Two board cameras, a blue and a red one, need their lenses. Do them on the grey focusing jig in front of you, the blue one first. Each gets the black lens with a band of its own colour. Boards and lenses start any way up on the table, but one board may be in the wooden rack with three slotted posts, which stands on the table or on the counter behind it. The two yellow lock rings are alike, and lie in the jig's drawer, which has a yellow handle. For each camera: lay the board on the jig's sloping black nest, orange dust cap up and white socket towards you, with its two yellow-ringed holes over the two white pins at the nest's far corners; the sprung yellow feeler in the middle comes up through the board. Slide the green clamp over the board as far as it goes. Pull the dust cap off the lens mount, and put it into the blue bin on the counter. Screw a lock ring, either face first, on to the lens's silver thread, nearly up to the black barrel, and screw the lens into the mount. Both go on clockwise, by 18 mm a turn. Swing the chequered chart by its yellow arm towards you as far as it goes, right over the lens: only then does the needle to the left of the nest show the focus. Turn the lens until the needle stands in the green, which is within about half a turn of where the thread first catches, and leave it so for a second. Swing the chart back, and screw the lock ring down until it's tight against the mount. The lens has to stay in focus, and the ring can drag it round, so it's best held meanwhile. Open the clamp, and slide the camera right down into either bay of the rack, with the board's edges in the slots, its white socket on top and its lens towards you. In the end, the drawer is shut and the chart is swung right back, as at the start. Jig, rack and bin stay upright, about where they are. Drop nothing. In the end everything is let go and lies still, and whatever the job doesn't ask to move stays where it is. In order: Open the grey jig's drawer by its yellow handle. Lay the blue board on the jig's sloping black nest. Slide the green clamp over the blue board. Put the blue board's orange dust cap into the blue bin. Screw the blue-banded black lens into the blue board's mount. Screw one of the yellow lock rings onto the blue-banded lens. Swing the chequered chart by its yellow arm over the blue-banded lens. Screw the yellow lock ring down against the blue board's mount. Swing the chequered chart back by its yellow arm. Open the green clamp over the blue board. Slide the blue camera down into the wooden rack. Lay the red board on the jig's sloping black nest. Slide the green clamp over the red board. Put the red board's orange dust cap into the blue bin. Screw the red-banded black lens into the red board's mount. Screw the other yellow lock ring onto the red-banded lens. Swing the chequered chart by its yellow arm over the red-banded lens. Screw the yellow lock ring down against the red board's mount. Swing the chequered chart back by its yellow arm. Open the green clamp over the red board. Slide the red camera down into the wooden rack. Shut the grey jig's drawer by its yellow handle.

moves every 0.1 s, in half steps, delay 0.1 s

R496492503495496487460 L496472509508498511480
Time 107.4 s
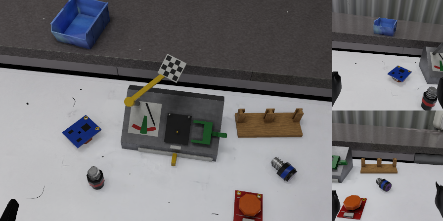C555 R561642283505513599600493496100 L423639305516508598598493484100

R491486504491490473460 L490442520516494521480
R491484504491490471460 L490436520519494523489
R491476508488488470468 L497422539517496525500
R492472512486488468480 L504408556513500526500
R492474514487490472493 L507406560513502524500
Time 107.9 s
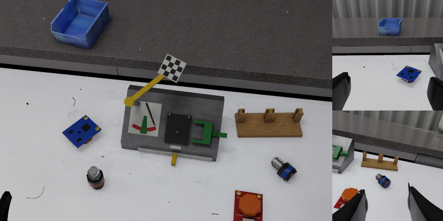C555 R559642283501519598598480503038 L422637309513510599599506486080

R493474516489488472500 L515414570510506522500
R491476518488488470500 L521428579508510523500
R491476518488488470500 L524436583506512521500
R492476520488488470500 L528448584505516515500
R492478520488488470500 L533462587502520512500
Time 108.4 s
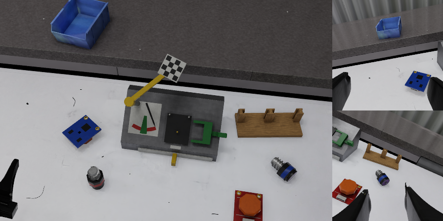C555 R558640285498528596592463513035 L425631323515517597595523481080

R492478522488488470500 L535470587502522510500
R490478522488486470500 L535480587501522506500
R490478524488486470500 L534490583500520502500
R490480524488486470500 L532496582500520500500
R491482526490486469500 L529504576498520498500
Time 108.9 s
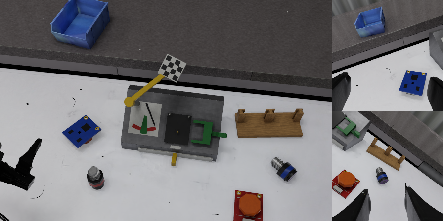C555 R556639288495537593582448526035 L432637338528529592589528464080

R489482529490486469500 L528508572497520496500
R489482529490486469500 L527510570497520496500
R489484529490486469500 L526516564497520494500
R491484530490486469500 L524520561497518493500
R491486530492486471500 L521522557498518490500
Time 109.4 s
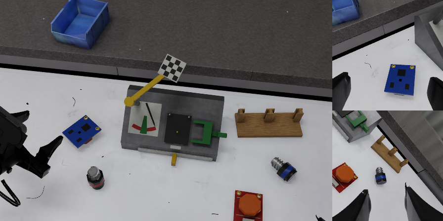C555 R554638292493545589567436538035 L438650348542541581582522447080

R489486530492484471500 L518524552496516489500
R489486530492482469500 L515526548496514489500
R487486531492484471500 L514524544496512489500
R484488536490482469500 L510528541496510489500
R481492540489480465500 L507530537496508489500
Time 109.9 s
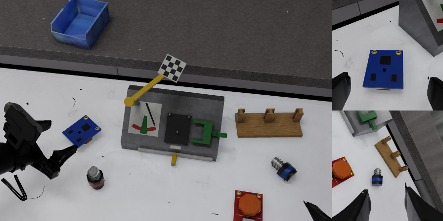C555 R552637297492552585549428549035 L442667352555549567575507434080

R489490530492484471500 L501506536502502491500
R488492533494484469500 L496492535505498493500
R485494537493482465500 L495486536505496495500
R478498545492478459500 L495476538509496496500
R478498547492476457500 L495464536514496497500
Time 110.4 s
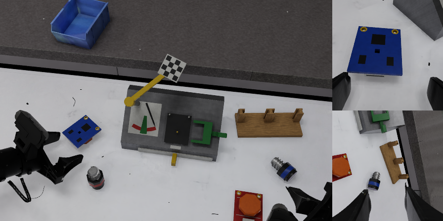C555 R548638304492560580526424560035 L443678353560554560573496431080

R476500547491474455500 L495454536516496499500
R476502547491474455500 L495450538518496499500
R476502547493474454500 L493450538518496499500
R476504547493474454500 L495450536518496499500
R476506545495472454500 L493456530514496499500
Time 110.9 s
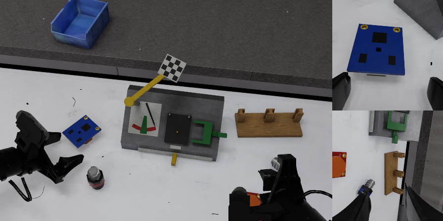C555 R541642313494568573494427568035 L443678354560553560573495431080

R476506545495472454500 L496466521510496500500
R476508543495472454500 L498478513506498499500
R476508543497472454500 L497490507
R473510542497472454500 L498498502
R473510542499472453500
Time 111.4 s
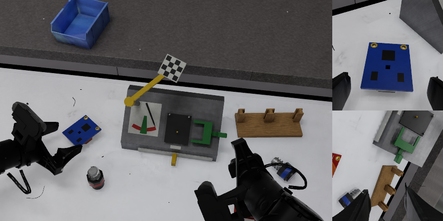C555 R533648322496574568461437567035 L443674357559549564574499432080

R473510542499474453500
R475510539499474453500
R475510539501472453500
R474510537501472453500
R474510537503472453500
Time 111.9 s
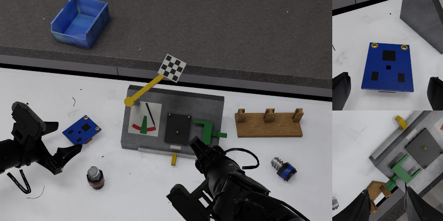C555 R523656330500577564433453557035 L442674357559549564574499432080

R476508535505472450500
R476508533505472450500
R476506533505472452500
R476508533507472452500
R479504530508474454500
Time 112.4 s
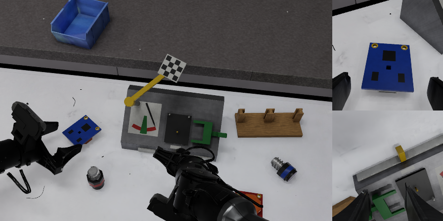C555 R512667336504579562412474539035 L442674357559549564574499432080

R494488523509482464500
R502480522510488468500
R506474521511492470500
R508474521511492471500
R512470518511494473500
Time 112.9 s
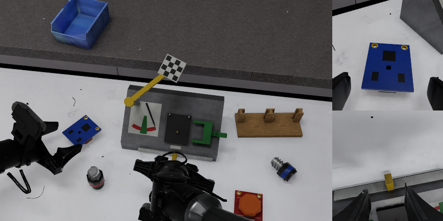C555 R505676338506579561404489525035 L442674357559549564574499432080

R518460519512496477500
R520456519512498479500
R522454518513500481500
R521456516511502482500
R521456516511502482500
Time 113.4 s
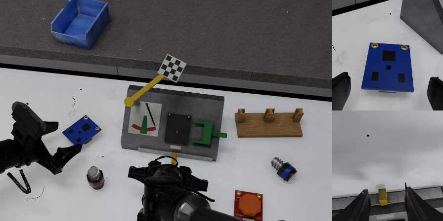C555 R502681338507580560402494519035 L442674357559549564574499432080

R521456516511502482500
R525450516511504484500
R527446515513504485500
R527440515514506487500
R527440515514506487500
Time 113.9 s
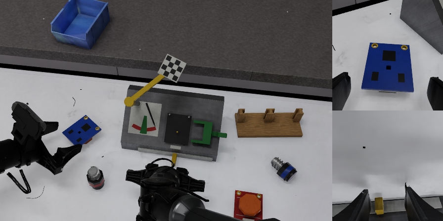C555 R501683338508580559402497517035 L442674357559549564574499432080

R529440515514506487500
R530440517514506487500
R527444515512508490500
R523456512509506492500
R519474505505506493500
R513490502501502494500
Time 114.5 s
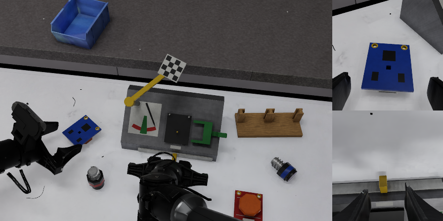C555 R503677340511577563402499519035 L442674357559549564574499432080

R508498500
hold
hold
hold
R503504516502502502500 L508498511502498500500
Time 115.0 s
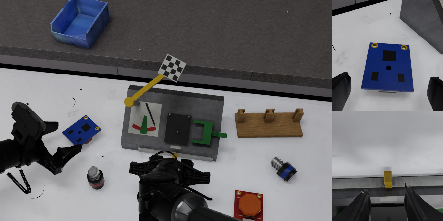C555 R505676340514576564402502519035 L442673357559549564574499432080

R504508532506502501500 L517496523504498499500
R502524540 L522504530
R504544544 L528516531
R506554531498502500500 L530530527
R504554522496504499500 L529536525
R502536512 L524536518
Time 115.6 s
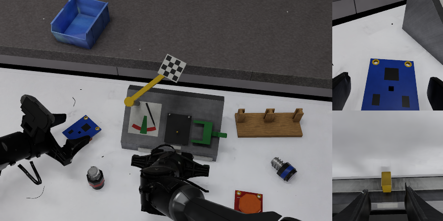C555 R505679347515574566402502520035 L446673363560546566574499433080

R501522506 L519534513497502505500
R503512504498502502472 L511524506
R503510504498502502472 L507516503
R503510504498502502485 L504512499
R500510502 L504512499
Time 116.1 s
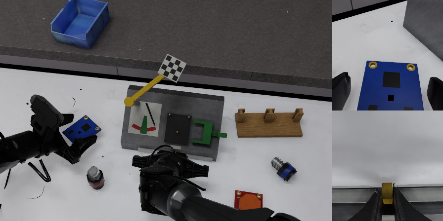C555 R506682348516575565402503521010 L449677365560547565574499433080

R498508502 L504510497
R498508502 L504508497
R500508502 L500504500
R500508502
R498506502
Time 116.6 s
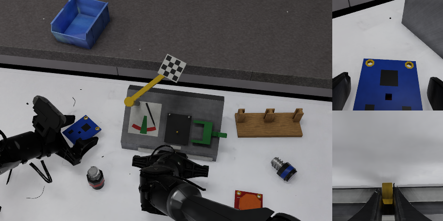C555 R506682348516575565402503521010 L450678365560548564573500432080

R498506502
R495510483500500500491 L500500500500500498460
R491514465 L500500500500500498460
R487516443 L500500500500500500460
R488516425 L500498500500500500460
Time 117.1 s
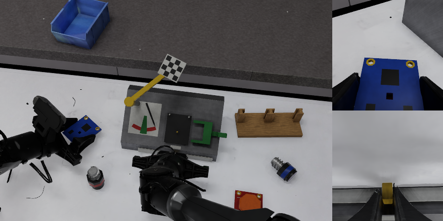C555 R506682347516574565402503521010 L450679365559549564573500432060

R488516413 L500498500500500500460
R488516413 L500500500500500500460
R489514433
R490514439 L500490498498500500490
R491512443 L501484494496500501490
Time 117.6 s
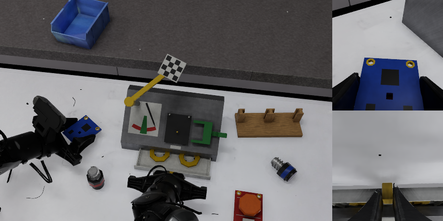C555 R504682336516574566402503520010 L450679365559549564573500432060

R491512441 L500482492494502503490
R493512450 L501482494
R495512460496500501491 L502476498502502500490
R496510466 L503470504
R496510468 L501468506
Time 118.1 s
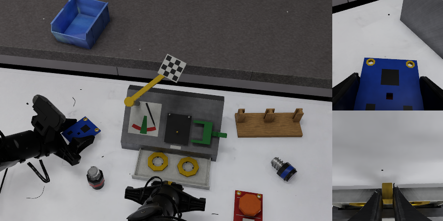C555 R503682330516574566402503521010 L450678364559552562573498432060

R496510470 L501466506506500499490
R494510471 L501468506506500499490
R494510471 L499468506506498499490
R495510472 L499472504
R495510474 L501478504
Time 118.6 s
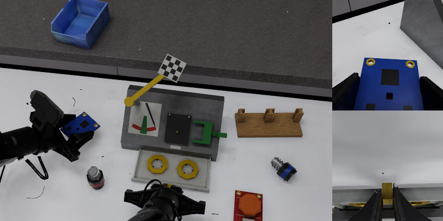C555 R503682329516574566402502520010 L450674365559550563574499432060

R497510474 L500484502
R496508476 L500488502
R496508480 L500488502
R498508488 L500488502
R498508490 L500490502
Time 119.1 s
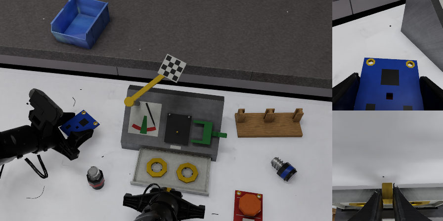C555 R502682327516574565402503520010 L450673365559549564574499433060

R499506494 L502494502
R499506496
R499506496
R499506496
R499506496
R500506498
R500506498
R500506498
R500506498
R500506498
R500506498
R500506498498500500525 L476502492490490502490
R500506498498500500525 L454506484478478504490
R502504498498500500519 L437488479476466502490
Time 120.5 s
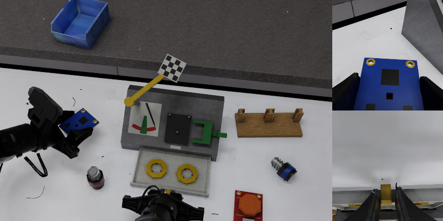C555 R501683325514575565402501520024 L449671365557550565575499434060

R514498508 L428472477478460500490
R516494511503502495500 L439468481484466499490
R514494512 L439462487487462496490
R514494510 L435460490491456494490
R512494508 L449476491491466496490
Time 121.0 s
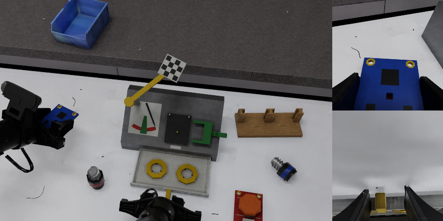C555 R500684324513576564402501520034 L438662363542556572588493454060

R510486488499504496500 L448480496490462492490
R508480468495506497500 L447482498490456488490
R515470463494518503540 L441482499489448484490
R520464464494526511540 L439488501486446482490
R525466473494536520540 L449498497484450481490
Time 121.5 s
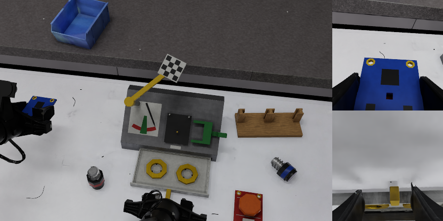C555 R503682322518576562403504524048 L430654363527554580596487477060

R530474478492540524523 L457506496482452481490
R531480480491544526510 L466510494480456479490
R533484480491546526500 L472514493480458479490
R530486478491546526500 L480516490477462478490
R524486477491546526500 L485518487477464478490
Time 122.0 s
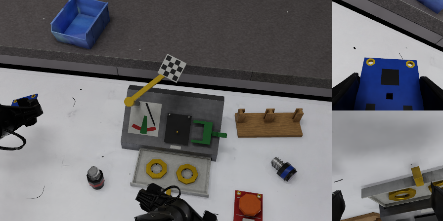C555 R511677317524582552414493551089 L421652362507561579594470515060

R520486476491546526500 L495522483475466476490
R518486474491546528500 L500522480475468474490
R512484475491546530500 L509524474472470473490
R508484476491546530500 L515526471470474471490
R503486473489546530500 L524526467470478471490
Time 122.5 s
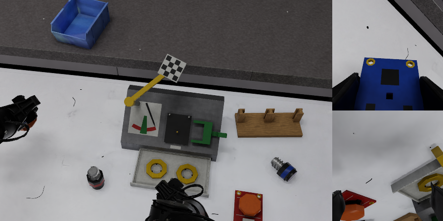C555 R516674312527587540433487573089 L421654358501570572581458540060

R499486472489546530500 L532526463468480471490
R493484473490546532500 L540524462468482469490
R489482474490546532500 L546522461468484469490
R485480472490546532500 L553520457467486466490
R481480473488544535500 L559518454467488466490
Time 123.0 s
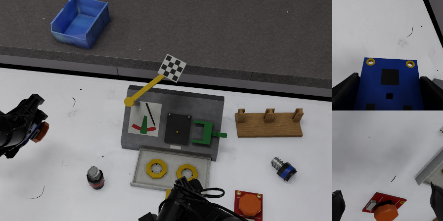C555 R520672304523594524464485592089 L429656351510581557560449562060

R477480474488544535500 L564512453465492464490
R473480477489544537500 L568510451465494464490
R468478480489544537500 L574504449464498462490
R464478480487544537500 L577500447464500462490
R459478485487544537500 L582494448466502462490
